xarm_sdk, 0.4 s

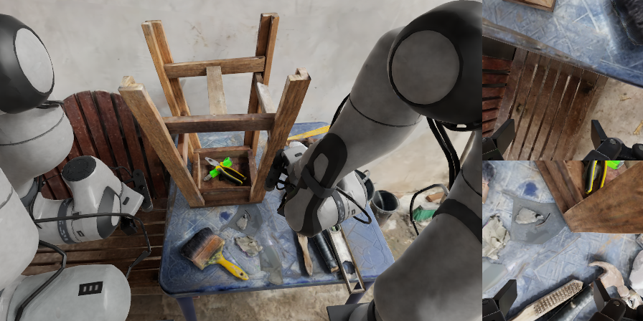R 390 -149 172, 33 14 -93, 86 -46 24, 87. L 387 335 135, 27 0 -96, -92 -31 -25, 88. Camera -138 22 922, 68 -5 -73, -8 -100 -1
right.set_servo_cartesian([389.9, -149.3, 172.3, 165.8, -16.0, 66.1])
right.set_gripper_position(837)
left.set_servo_cartesian([386.7, 334.7, 135.1, -165.3, -4.9, -72.8])
left.set_gripper_position(844)

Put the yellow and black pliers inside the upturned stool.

right.set_servo_cartesian([402.1, -185.9, 160.3, 163.8, -14.7, 68.7])
right.set_gripper_position(846)
left.set_servo_cartesian([386.9, 334.8, 134.8, -165.3, -4.9, -72.8])
left.set_gripper_position(850)
